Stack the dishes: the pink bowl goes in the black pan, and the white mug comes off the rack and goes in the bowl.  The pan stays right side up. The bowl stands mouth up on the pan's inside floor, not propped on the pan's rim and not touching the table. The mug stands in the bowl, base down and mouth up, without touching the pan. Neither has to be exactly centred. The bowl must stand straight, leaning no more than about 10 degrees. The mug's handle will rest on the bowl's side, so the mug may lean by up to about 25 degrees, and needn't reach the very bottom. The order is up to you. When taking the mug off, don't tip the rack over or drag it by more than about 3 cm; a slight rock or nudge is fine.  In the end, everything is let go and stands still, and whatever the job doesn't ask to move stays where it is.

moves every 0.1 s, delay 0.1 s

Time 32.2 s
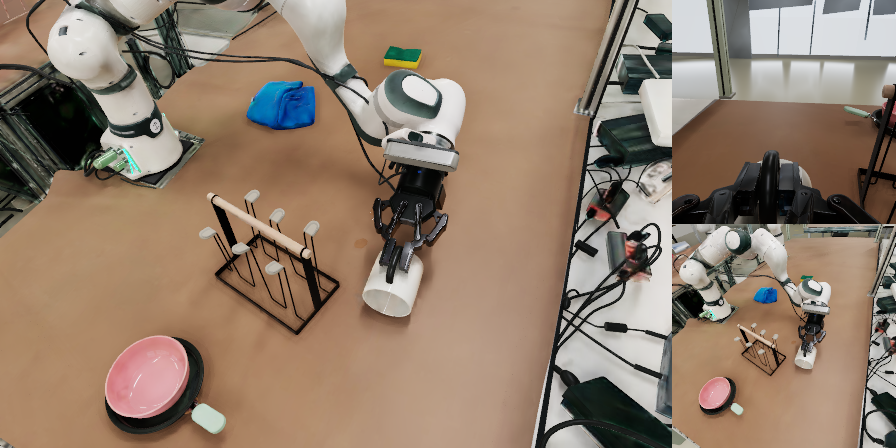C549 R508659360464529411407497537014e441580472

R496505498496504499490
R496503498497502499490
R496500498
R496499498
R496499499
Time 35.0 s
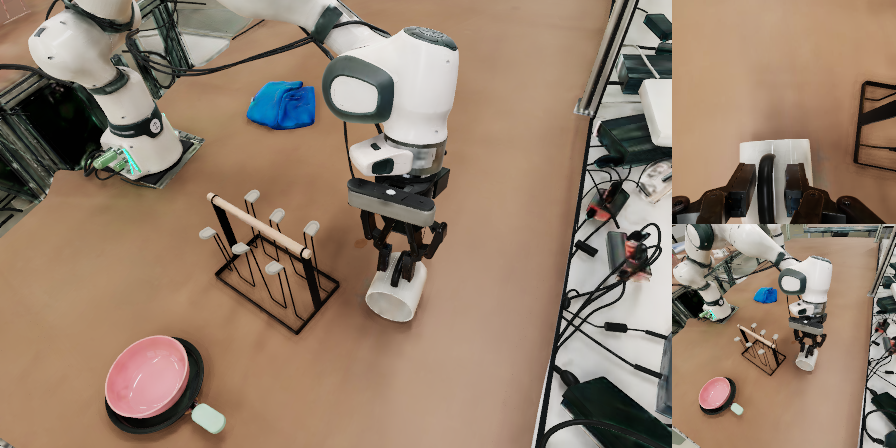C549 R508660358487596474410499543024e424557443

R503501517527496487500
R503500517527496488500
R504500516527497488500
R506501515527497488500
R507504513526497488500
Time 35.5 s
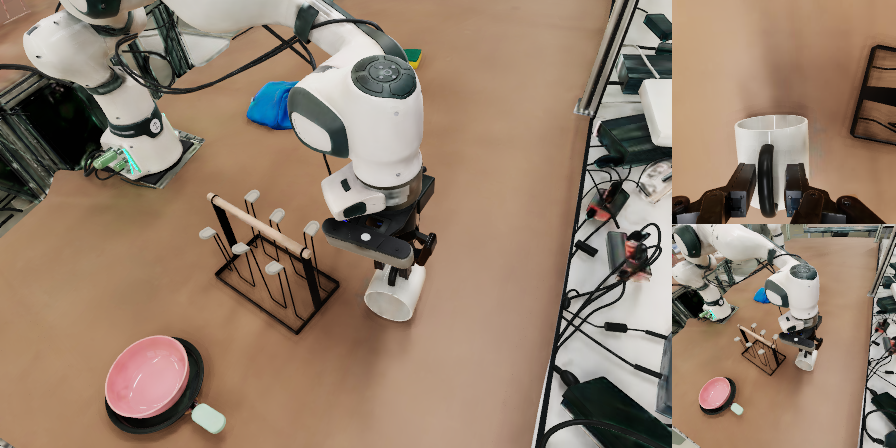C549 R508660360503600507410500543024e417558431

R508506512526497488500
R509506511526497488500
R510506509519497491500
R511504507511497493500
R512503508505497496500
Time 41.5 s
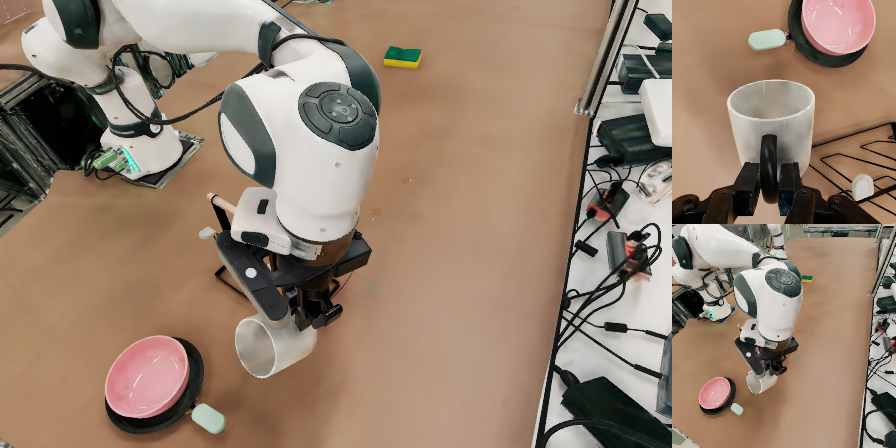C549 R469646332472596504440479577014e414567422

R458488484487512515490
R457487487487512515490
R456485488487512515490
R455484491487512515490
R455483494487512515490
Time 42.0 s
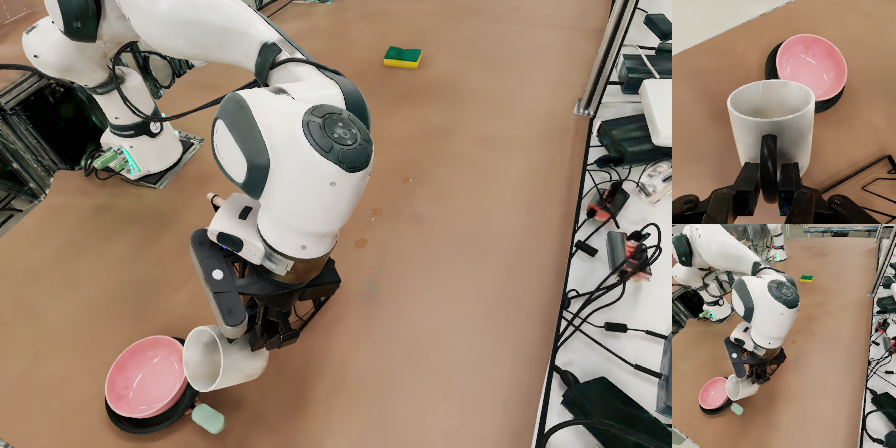C549 R453646325456590497455480587014e415566423

R454483497487512515490
R454482500487512515490
R453482502487512515490
R453481504487512514490
R453485505486512515490
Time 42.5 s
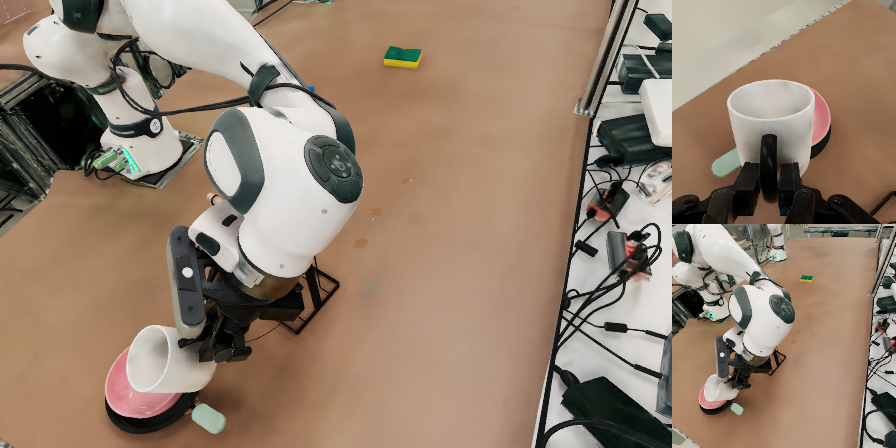C549 R434645322438578494472485595014e416565425

R456488506487511514490
R467490506489508511490
R477496505490506509490
R485500503491505508490
R489502501491504507490
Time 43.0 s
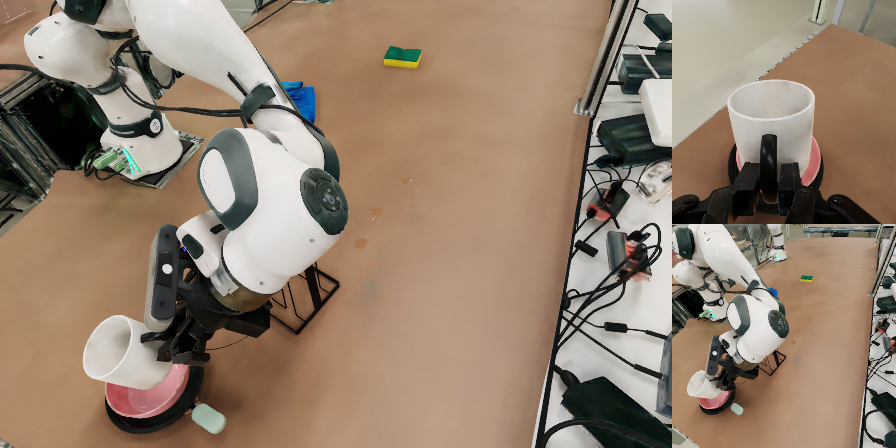C549 R422647323428570495484490598014e417564427

R491503498491503507490
R493502496491502507490
R494500495492501506490
R495498494492501506490
R496497494492501505490
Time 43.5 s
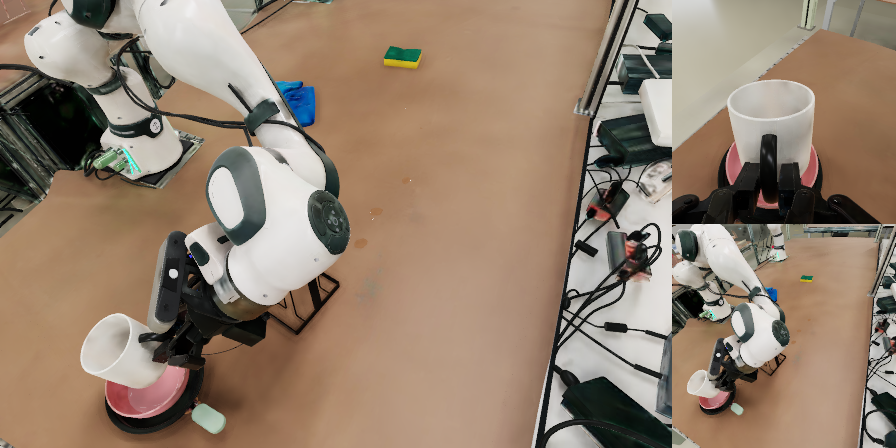C549 R419651325425566497490493599014e419566427

R496497494492501505490
R497496494493500505490
R499494493494499504490
R500491493494499504490
R501490493494499503490
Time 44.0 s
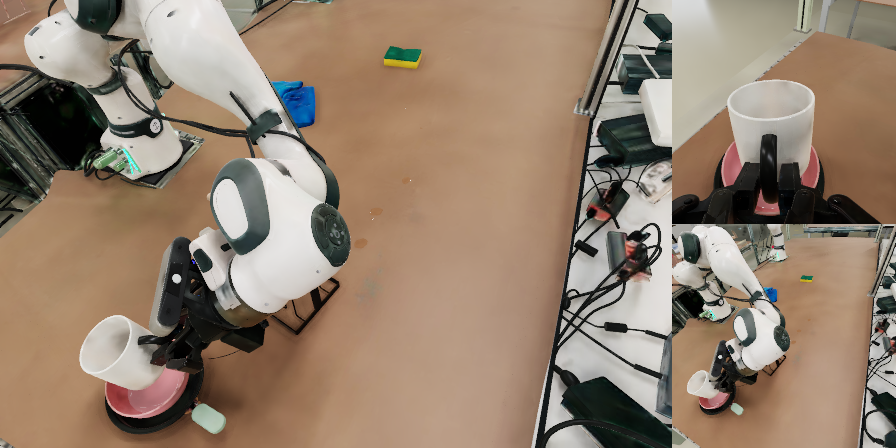C549 R417654325423563497492495600014e419568426

R502489493494498503490
R502489493494498503490
R502489493494498503490
R502489493495498503490
R502489493495499503490
R501490493495499502490
R498501492495499503490
R495512491494499503490
R495523491494499503490
R495530490494499502490
R497529491495499501490
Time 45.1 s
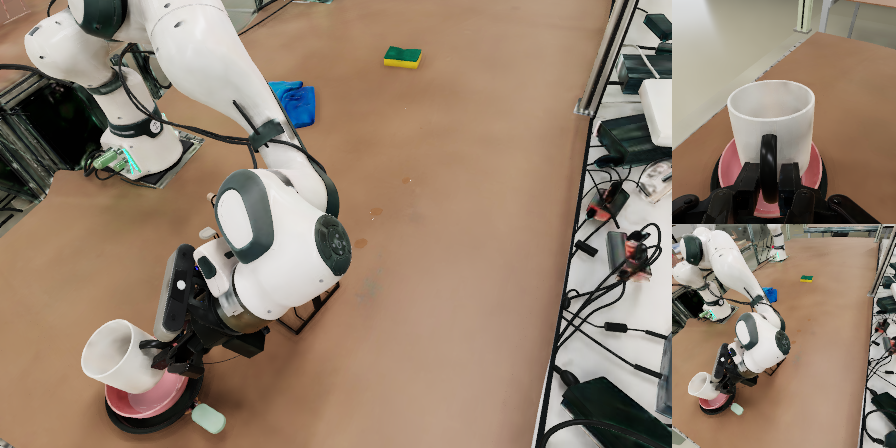C549 R415658325421562496492496600014e420571426

R499525491495499500490
R502517492495500500490
R504512493496500499490
R506505493496500498490
R507502492496500498490
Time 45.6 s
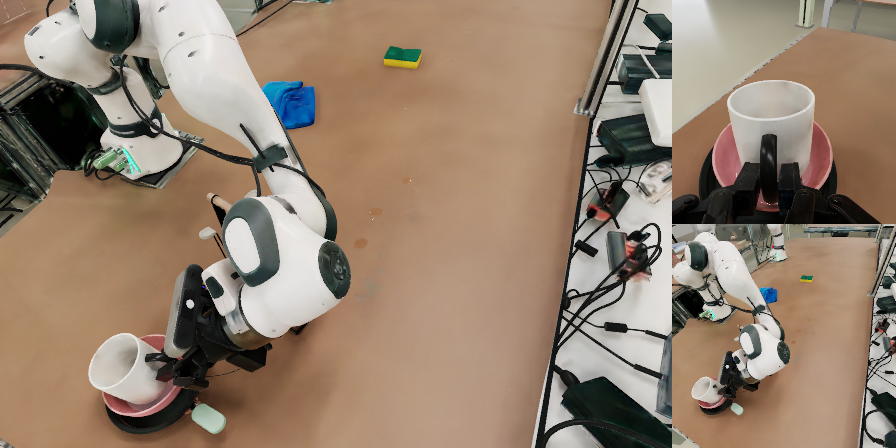C549 R413668324420559496492496600014e421576425

R507502492496500498519
R507502492496500498519
R507502492496500498518
R507501492496500498511
R509499493496500498500
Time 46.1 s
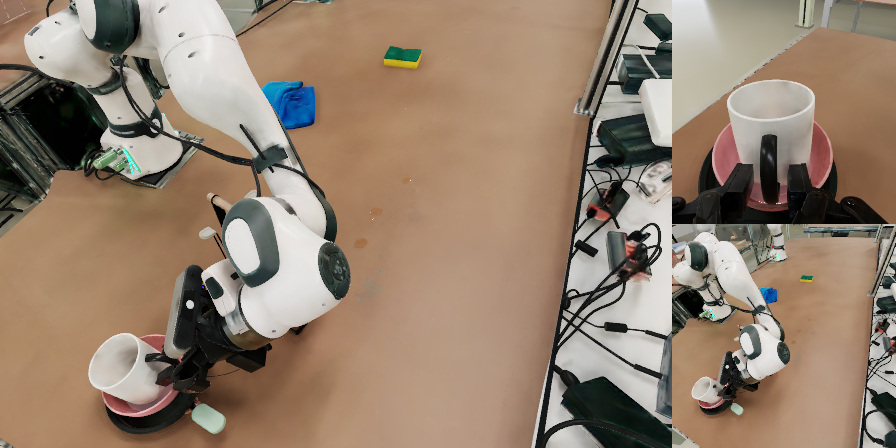C549 R413668324420559496492497600030e421576425

R510498493496499498500
R516492495497499498532
R523485496497500498532
R531474499497500499530
R537465502498500500522
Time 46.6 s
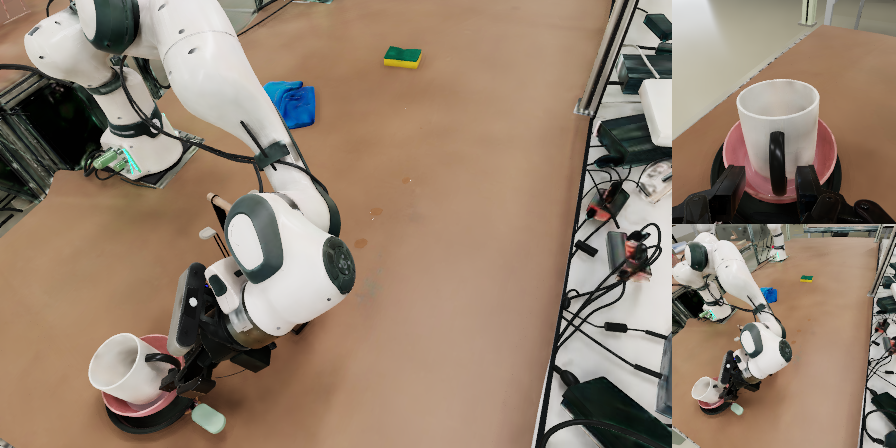C549 R416665323421560494491499600045e422576425

R544455504499500500515
R548448504500500500508
R537462502
R524479499
R510495496
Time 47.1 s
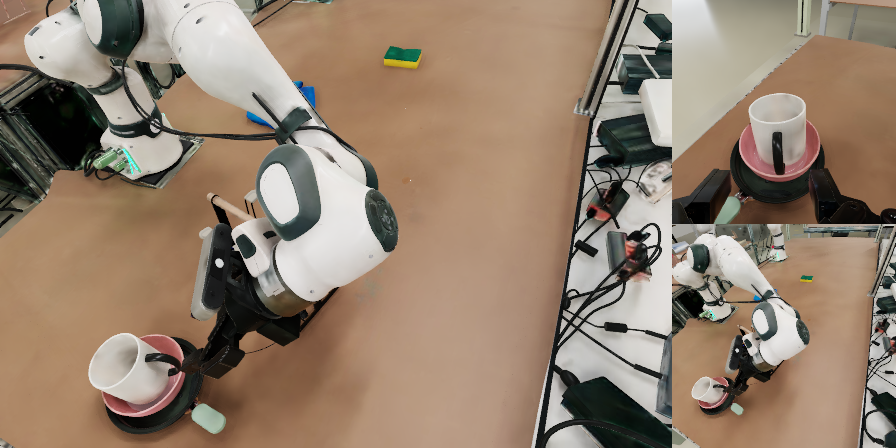C549 R430649325421561494493501600064e422578425

R502503495
R500503495
R502500497
R503498498
R504496499
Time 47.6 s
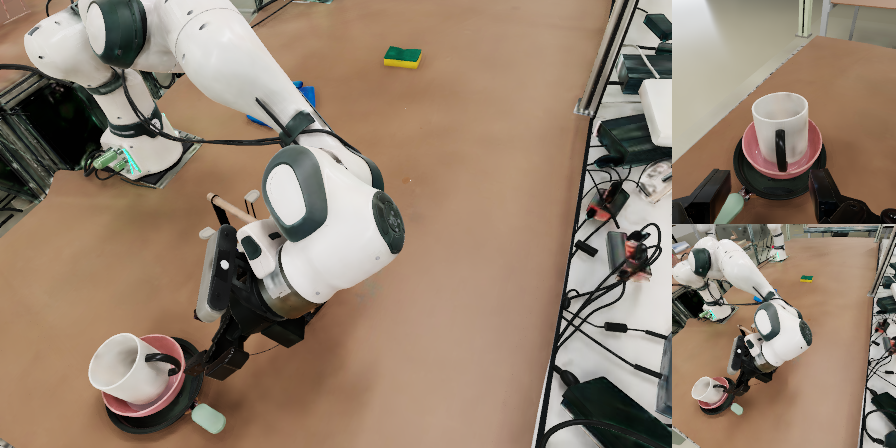C549 R431650324420560494492501600064e422581423

R504496500
R504497500
R503497500
R503497500
R503497500
R503497500
R503497500
R503497500
R503498499
R502499499
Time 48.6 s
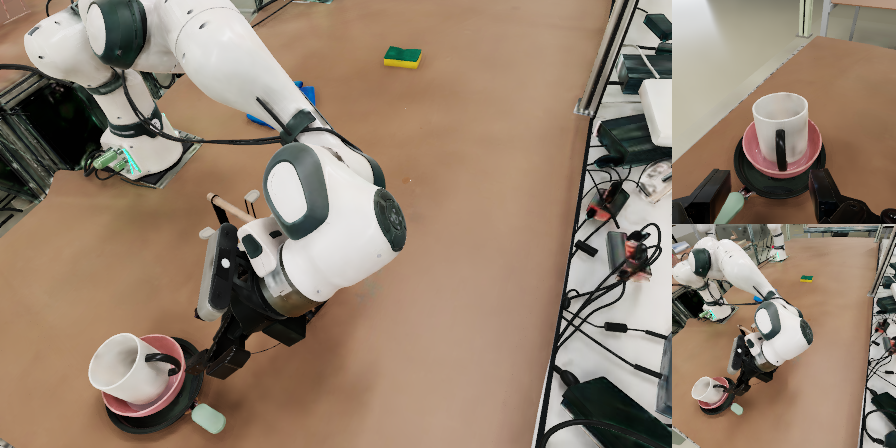C549 R431649324421560494492500600064e422581423

hold
hold
hold
hold
hold
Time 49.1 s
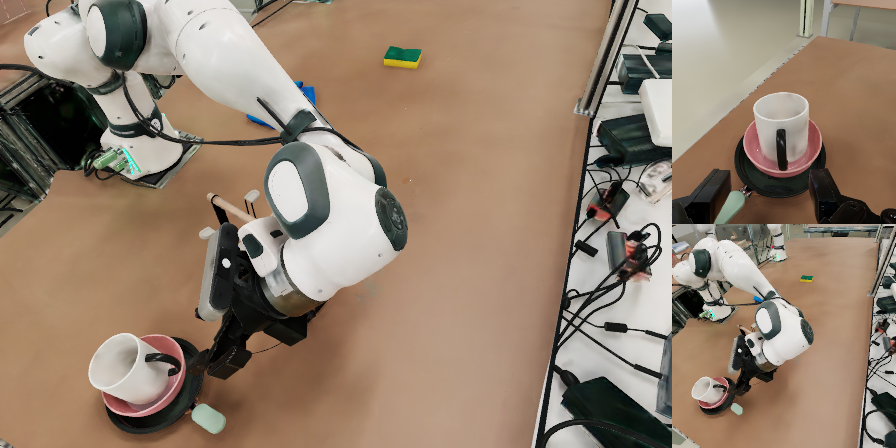C549 R432649324421561493492500600064e422582423

hold
hold
hold
hold
hold
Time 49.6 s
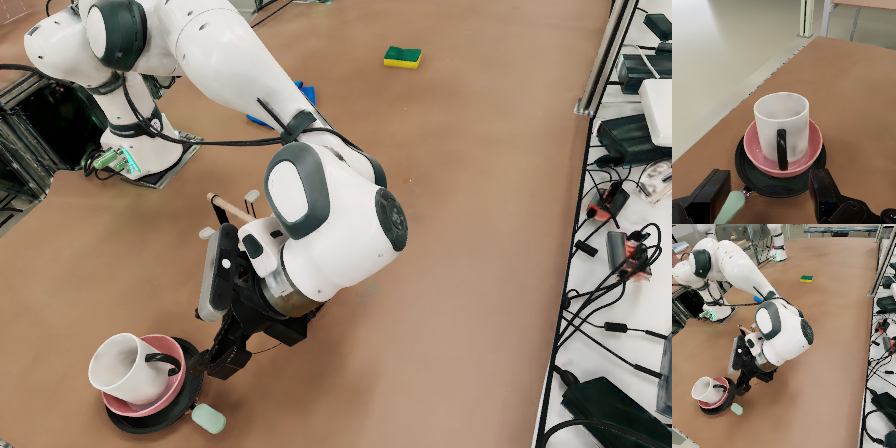C549 R432649324421561493492500600064e422582423

hold
hold
hold
hold
hold
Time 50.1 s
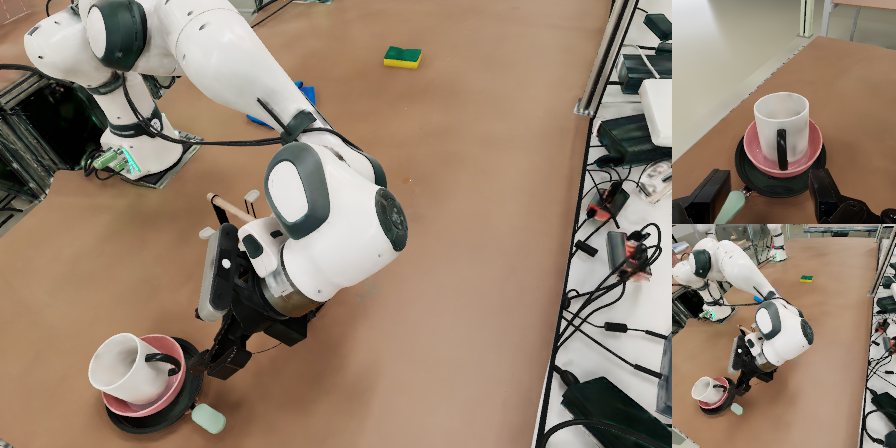C549 R432649324421561493492500600064e422582423

hold
hold
hold
hold
hold
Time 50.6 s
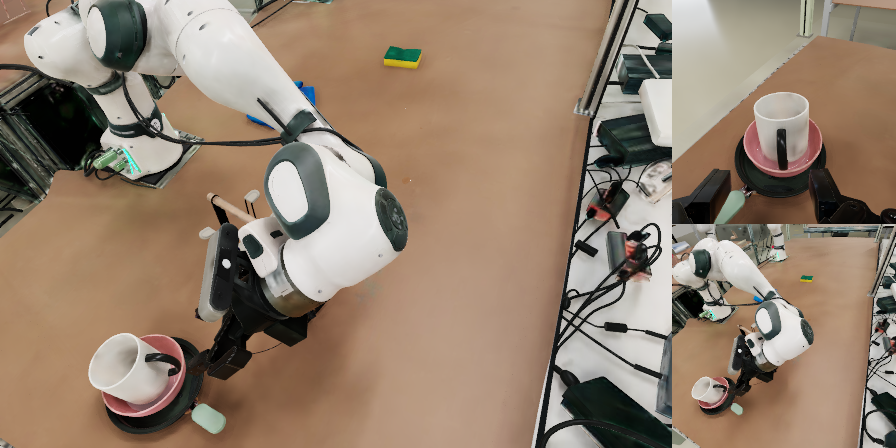C549 R432649324421561493492500600064e422582423

done
